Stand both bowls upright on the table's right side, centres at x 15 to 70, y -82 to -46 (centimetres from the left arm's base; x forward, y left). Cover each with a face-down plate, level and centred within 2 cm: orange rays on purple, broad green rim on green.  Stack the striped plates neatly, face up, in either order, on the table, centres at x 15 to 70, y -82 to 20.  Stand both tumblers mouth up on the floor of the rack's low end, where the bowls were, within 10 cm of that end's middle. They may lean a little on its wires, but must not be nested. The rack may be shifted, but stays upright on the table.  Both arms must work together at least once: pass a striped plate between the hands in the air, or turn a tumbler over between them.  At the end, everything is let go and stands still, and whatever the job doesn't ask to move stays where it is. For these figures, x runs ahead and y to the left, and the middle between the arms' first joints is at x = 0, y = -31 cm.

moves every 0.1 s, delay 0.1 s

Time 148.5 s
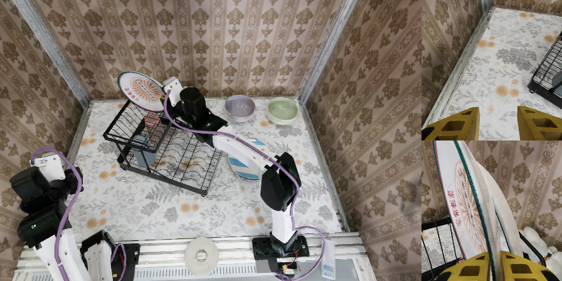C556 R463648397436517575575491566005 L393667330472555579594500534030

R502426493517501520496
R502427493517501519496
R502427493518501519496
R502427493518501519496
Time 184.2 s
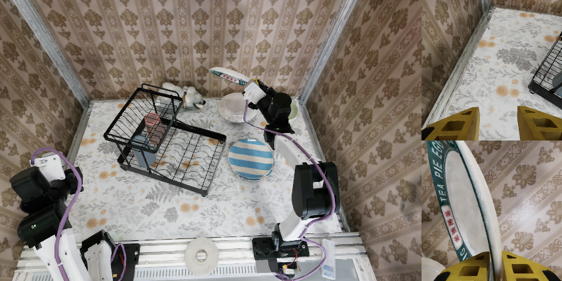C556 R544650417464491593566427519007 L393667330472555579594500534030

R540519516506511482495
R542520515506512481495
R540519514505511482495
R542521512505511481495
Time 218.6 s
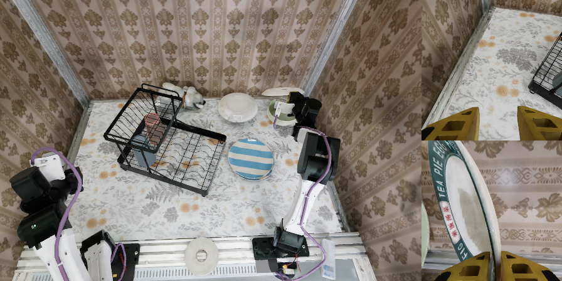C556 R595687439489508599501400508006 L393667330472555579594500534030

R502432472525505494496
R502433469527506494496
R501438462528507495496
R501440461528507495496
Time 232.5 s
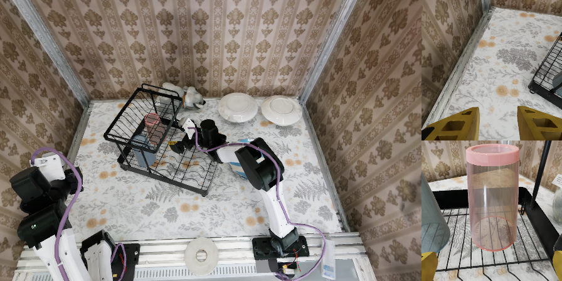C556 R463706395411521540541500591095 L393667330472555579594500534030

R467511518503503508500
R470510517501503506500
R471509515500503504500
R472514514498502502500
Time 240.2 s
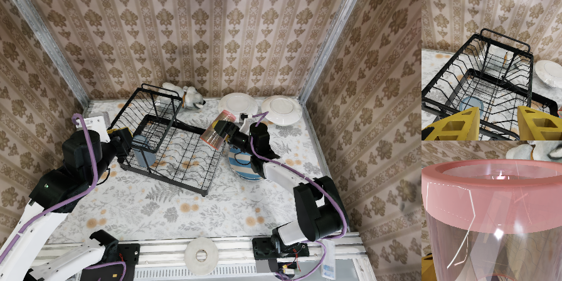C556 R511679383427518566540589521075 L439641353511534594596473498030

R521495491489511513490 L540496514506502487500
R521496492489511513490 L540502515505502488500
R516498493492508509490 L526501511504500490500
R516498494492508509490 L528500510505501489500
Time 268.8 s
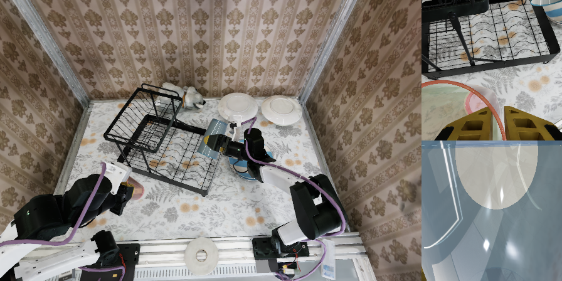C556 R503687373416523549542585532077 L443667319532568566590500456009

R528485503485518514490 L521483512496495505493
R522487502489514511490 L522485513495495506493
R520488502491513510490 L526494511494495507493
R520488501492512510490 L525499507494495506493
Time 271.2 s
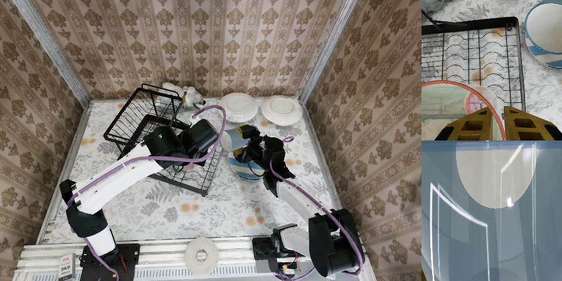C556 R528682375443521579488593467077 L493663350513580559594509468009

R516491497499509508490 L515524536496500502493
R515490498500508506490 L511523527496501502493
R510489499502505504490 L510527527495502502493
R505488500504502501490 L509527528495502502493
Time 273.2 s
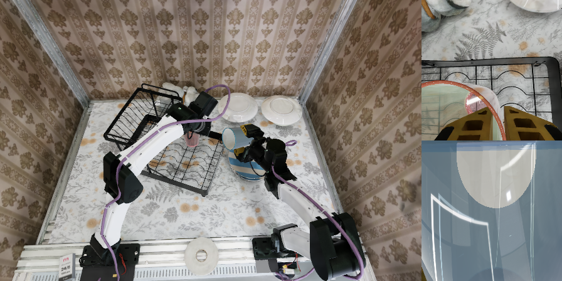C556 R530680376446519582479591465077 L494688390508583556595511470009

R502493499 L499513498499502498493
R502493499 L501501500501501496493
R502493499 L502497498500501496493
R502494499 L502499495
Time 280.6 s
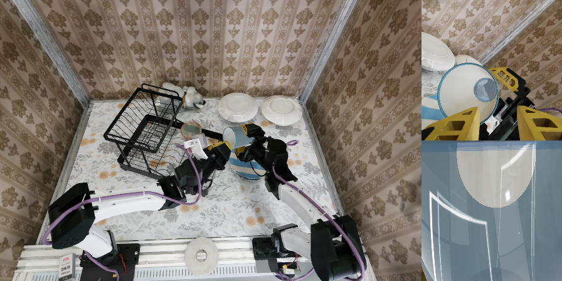C556 R531679375447517583479592468077 L516662356556502583556425464030

L505503505
L503502503
L502501502
hold
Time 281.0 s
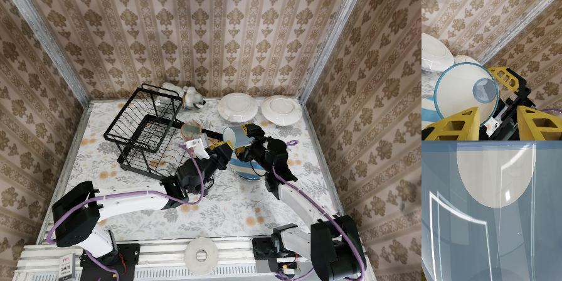C556 R531679375447517583479592468077 L518663356556501583556426464030

hold
hold
hold
L509502507501500499500
L517502514502500497500
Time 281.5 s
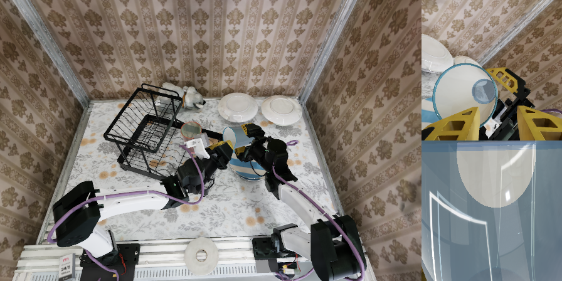C556 R531679375447517583479592468077 L518663357556501583556426463030

L523504519502500497500
L522506519502500497500
L514502511
L512500509
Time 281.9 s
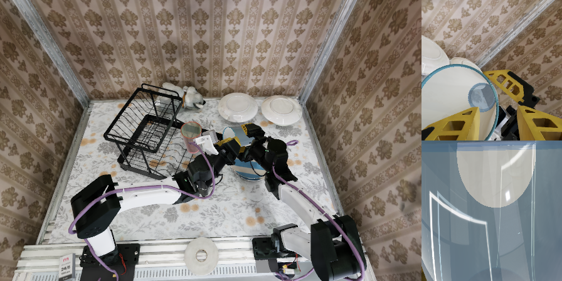C556 R531679375447517583479592468077 L525666363555499584555425463030

L511499508501502499500
L511500508
L510504507
L509506506
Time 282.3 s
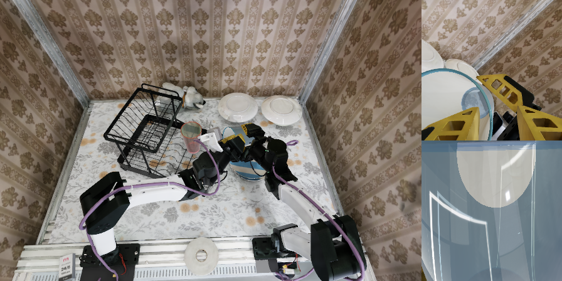C556 R531679375447517583479592468077 L529665365555497583554425461030

L509506506499501501500
L509507505
R496500499 L508508504
R496500499 L505508500498501502500
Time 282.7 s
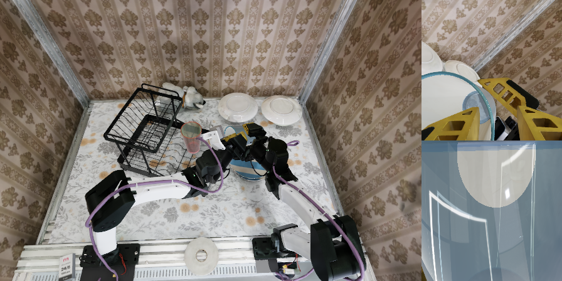C556 R533679376449517584479592469077 L531665367555496584554425461030

R496500498 L501507498498500502500
R495500498500497501490 L500507498498500502500
R495500498500497501490 L500508498498500502500
R495500498500497501490 L499507499498500502500
R494500498500497501490 L499508499498500502500
R494500498500497501490 L499508499498500502500
R495500498500497501490 L500507499498500502500
R495500498500497501490 L500508499498500502500
R495500498500497501490 L500508499498500502500
R495500498500497501490 L500508499498500502500
R495500498500497501490 L500507499498500502500
R495500498500497501490 L499508499498500502500
R495500498 L499507499498500502500
R495500498 L499507499498500502500
R496500498 L500507499498500502500
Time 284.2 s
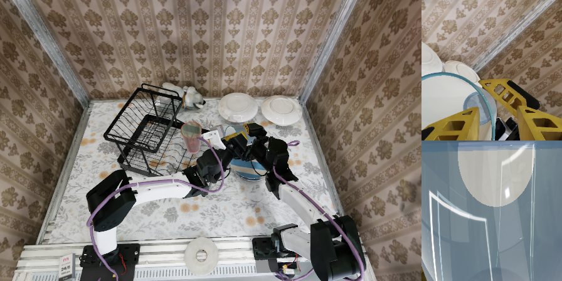C556 R533679376450517585478592469077 L531665368555496584554425461030

R496500498 L500507499498500502500
R496500499 L500507499498501502500
L501508498498501502500
L501507498498501502500
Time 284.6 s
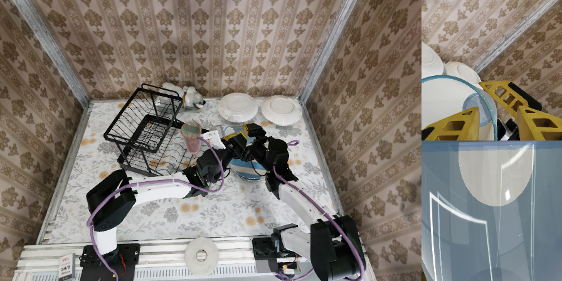C556 R532679376448517584478592468077 L531665368554496584554425462030

L501507498498501502500
L501507498498501502500
L501507498498501502500
L501507498498501502470
L501507498498501502470
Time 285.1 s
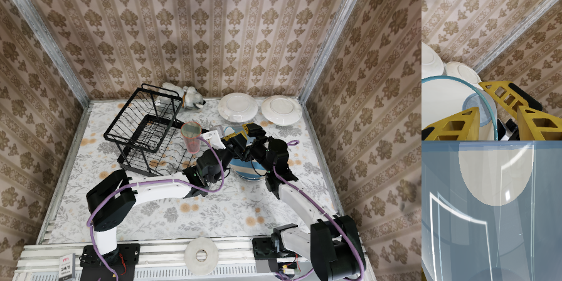C556 R532678376447516583478592468077 L530666369553497585555425463021

R500503500 L504504494498503501488
L502504496498501500494
L502504496498501500494
L502504496498501500494
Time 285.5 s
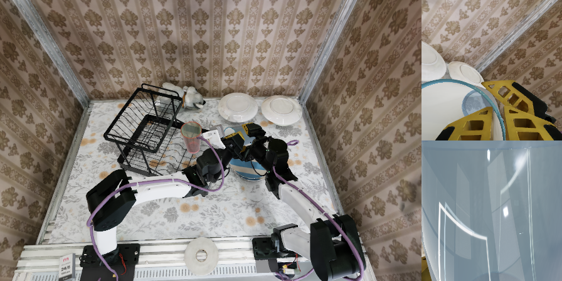C556 R532679376447517583478592468077 L530666369554497584556426462008

L502504496
L502504496
L502504496
L502504497
L501504497
L501504497
L501504497
L501504497
L501504497
L501504497
L501503497
L501503497
L501502497
R500498500 L501502497
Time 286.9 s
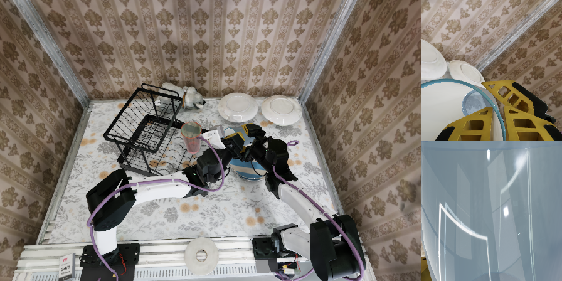C556 R532679376447517583478592467077 L530667369554498584556426463008

R500498500 L501502497
R500498500 L501502497
R500498500 L501502497
R500498500 L501502497
R500497500 L501501497
R500496501 L501500498
R501496501 L501500498
R500496501 L501500498
R500496501 L501500498
R501500500499500499522 L500488498502501497494
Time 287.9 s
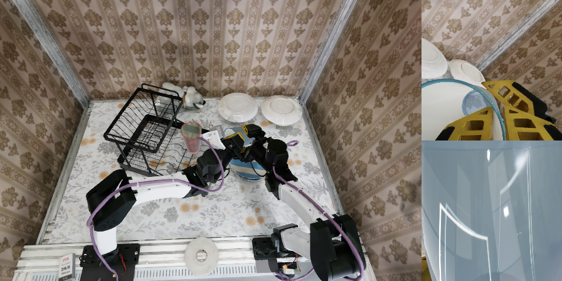C556 R532680376447518583479592467077 L530667369554499584556425463008

R501504499497500499522 L498476499505500493494
R507505486496499498519 L498476499505500493494
R516509473494499498500 L493472506506498493494
R516513473493499498500 L492473508507498494494
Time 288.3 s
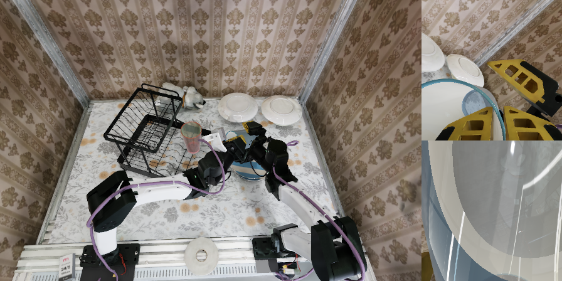C556 R532678374447516583479593469097 L532668366556499583553424463008

R516514472492499499500 L476471506506496496494
R516515474491499499500 L458470504506494499494
R515516475491499499500 L452470505505493500494
R514510486494501499500 L448467504506492500494
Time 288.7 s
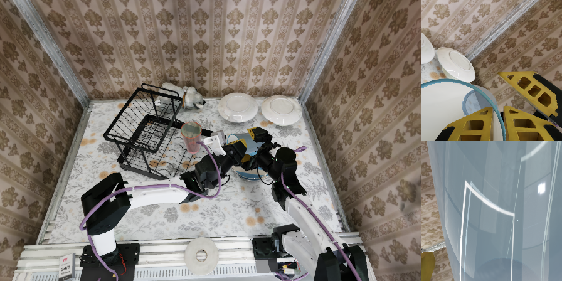C556 R535675365445514582479593470097 L531665360561498579549422461008

R510509498495502499500 L448468505506492500494
R508513504493502499500 L451474507505492501494
R509514505493503499500 L453468506505492505494
R509514505493503499500 L455461505505493509494
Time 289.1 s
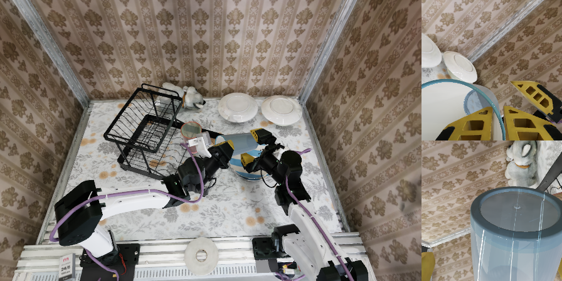C556 R536672363444512582479594472098 L520661356561499580550422461008

R509513505493503499500 L467471510504493514494
R509513505493503499500 L480484515503494519494
R508513504493503499500 L492500521501495523494
R508513504494503499500 L496510522499495527494
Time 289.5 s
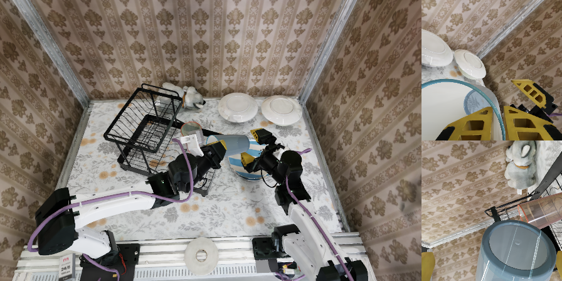C556 R536673363444512582479594472098 L514657353560509580558427464008

R509512504494504499500 L494518521498496530494
R509512505494504499500 L490524520497497532494
R509511504494504499500 L485530518496498535494
R509511505494504499500 L481535517495498538494
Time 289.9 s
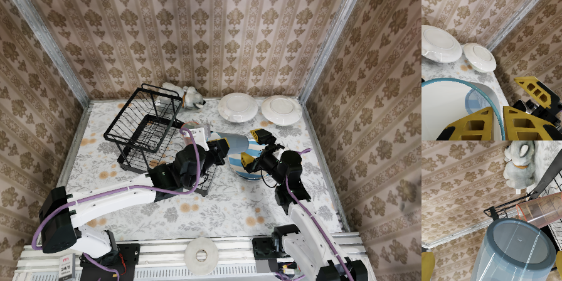C556 R536673363443513581479593471098 L516656354558521578568435467007

R509510505495504499500 L478539517494499541494
R510508505496504499500 L476541516493500542494
R509507505496504499500 L476537516492502540494
R509510505495504499500 L475518519495502533494
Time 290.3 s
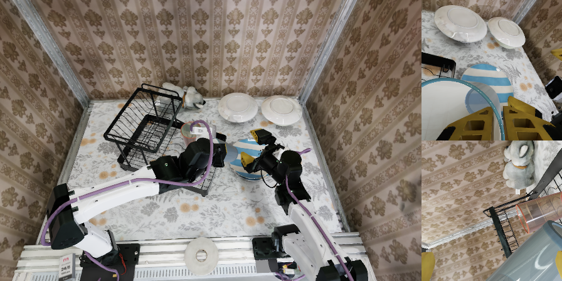C556 R536673363443513581479593471098 L513668354549549572586457471007

R509511505494504499500 L474501523497502527494
R509511504494504499500 L473496524497502525494
R509512504494504499500 L471498524496503526494
R509512504494503499500 L469503522494504527494
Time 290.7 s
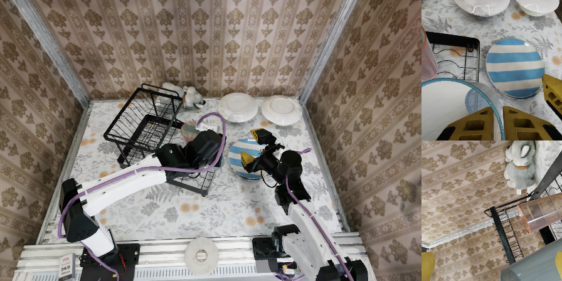C556 R536673363444512582479594472098 L509672355536568564593477472007

R508512504494503499500 L467504519494504525494
R508512504494503499500 L467503516494504522494
R508512504494503499500 L470500514496503518494
R508512504494503499500 L475497515498503514494
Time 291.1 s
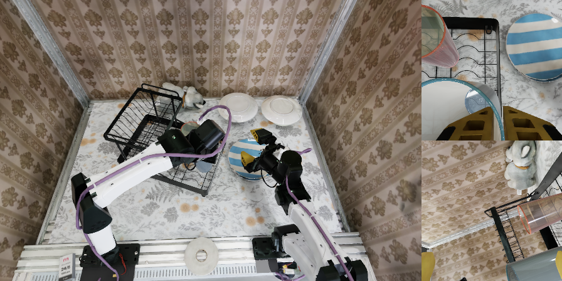C556 R536673363444512582479594472098 L502675356523581553595493470007

R508512504493503499500 L478496516500503512494
R507512503494503499500 L480496517500502511494
R504511502494502499500 L481495518500502510494
R503510501494501499500 L481495519500502510494
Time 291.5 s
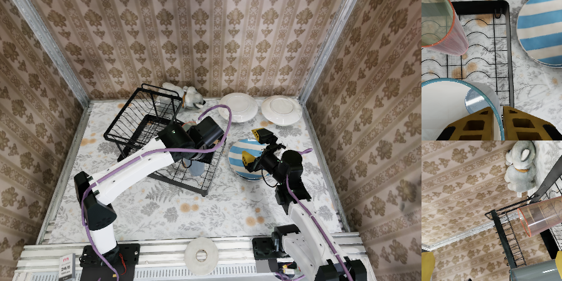C556 R538673364445512583479594472098 L498676354517587547595499468007

R503510501494501499500 L483495519502502508494
R503510501494501499500 L485495519504501506494
R503510501494501499500 L488494518505500504494
R503510501494501499500 L489493519506500503494
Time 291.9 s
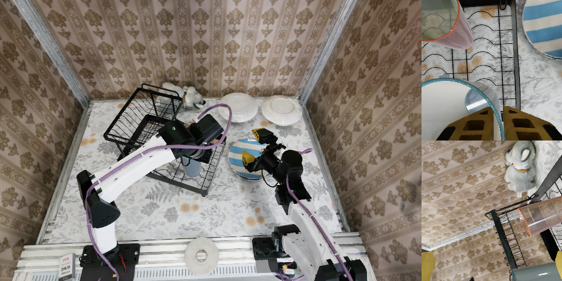C556 R538673364445513583479593472098 L496676354513589544595502467007

R503509501495501500500 L490493519506500503494
R501507501496501500500 L490493519506500503494
R500505500 L490493519506500503494
R500503500 L490493519506500503494
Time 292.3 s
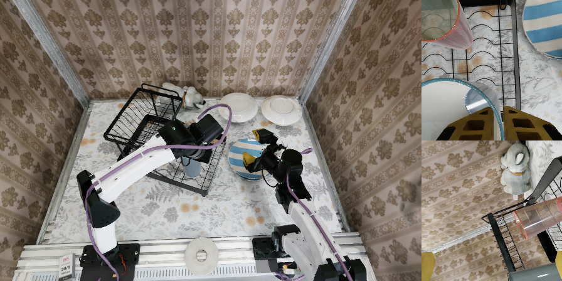C556 R538675364446516583479593468098 L496676354513589544595502467007

L490493519506500503494
L491493518505500503494
L493493515505500502494
L497494510504500501494
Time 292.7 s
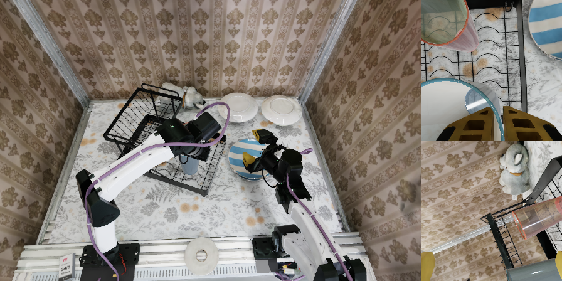C556 R538675364446517583479592468098 L494676356511589545594504468007

L500495507504500500494
L500495506503500500494
L501495506503500500494
L501495506503500500494
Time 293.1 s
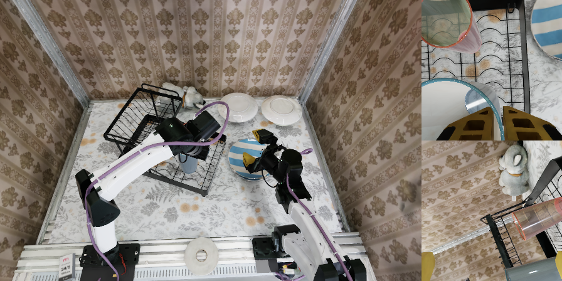C556 R539676364447517583479592467098 L493676357511588546594505467007

L501495506503500500494
L501495506503500500494
L501495506503500500494
L501495506503499500494
L501497505
L500500503
L500502502
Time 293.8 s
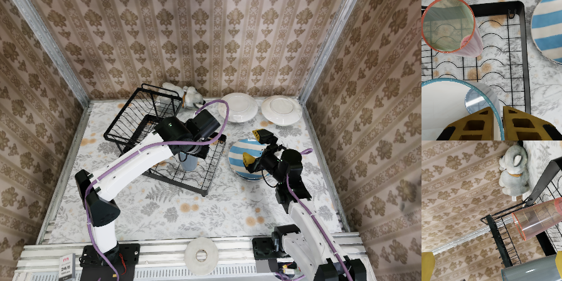C556 R539676364447517583479592467098 L493674358511587548594506467007

L501502502
L501502502
L501502502
L501502501
L501502501
L501502501
L501502501
L501502501
L501502501
L495510508501500500494
L489518514502501499494
L485528519
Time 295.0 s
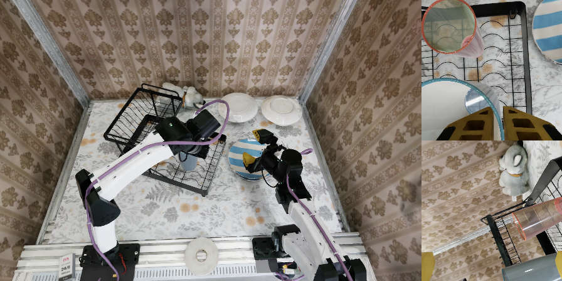C556 R539676364447517583479592467098 L493676359510587548594507468007

L485522519503502498494
L495503514505503494494
L501496509506504492494
L502497505505503492494
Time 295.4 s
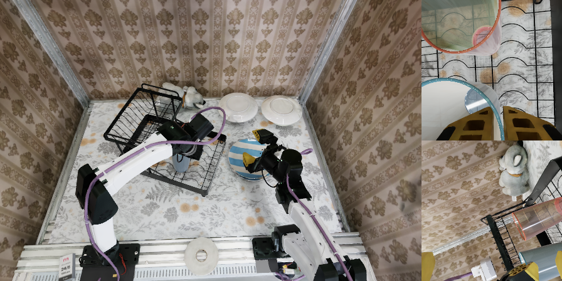C556 R539676364447517583479592467098 L486689365504589546594513469007

L500500502503503493494
L501501501503502493494
L503500500502502493494
L504496498502502493494
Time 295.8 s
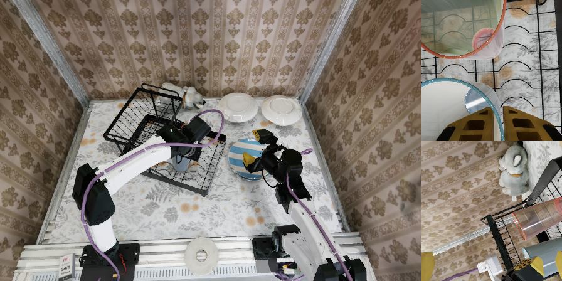C556 R539676364447517583479592467098 L485693366504588548594513468007

L504494498502502493494
L503495498502502493494
L502496497502502493494
L502495497502501495494
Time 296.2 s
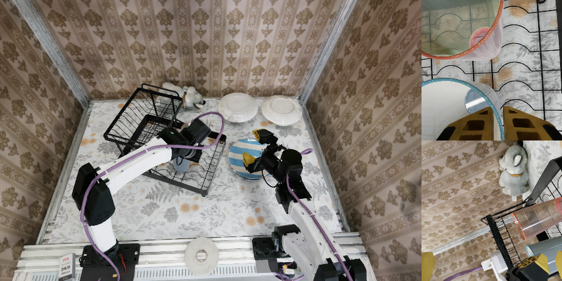C556 R539676364447517583479592467098 L486696366505588548594512468007

L501495497501500496494
L502495497500500497494
L501495497500500497494
L501495497500500497494
L501495497500500497494
L501495497500500497494
L501495497500500497494
L501495497500500497494
L501495497
L501495497
L501496497
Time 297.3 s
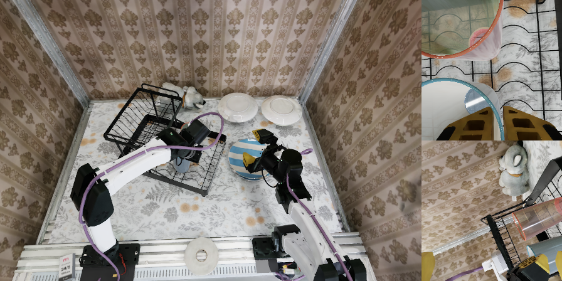C556 R539676364447517583479592467098 L486696366506587549594512468007

L501496497
L501497498
L501497498
L501497498
L501497498
L501497498
L501497498
L501498498
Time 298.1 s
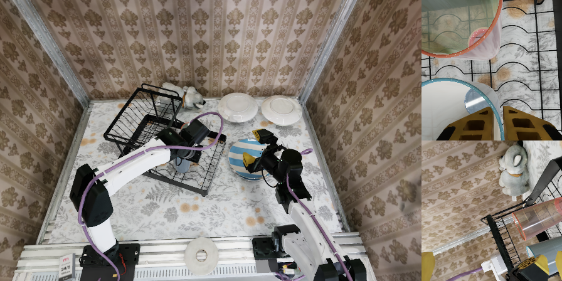C556 R539676364447517583479592467098 L486695366507587548594511468007

L501499499
hold
hold
hold
L500503498499500500524
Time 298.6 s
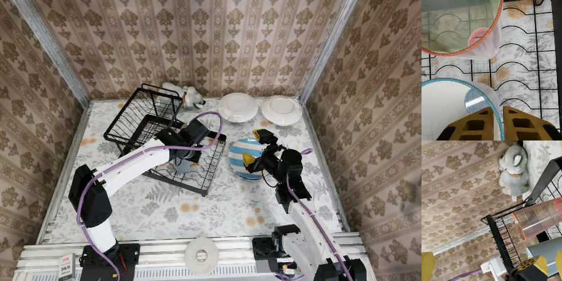C556 R539676364447517583479592467098 L486694366507587549594510468007

L499505497498500501524
L498491495498500501518
L497478493
L493469483
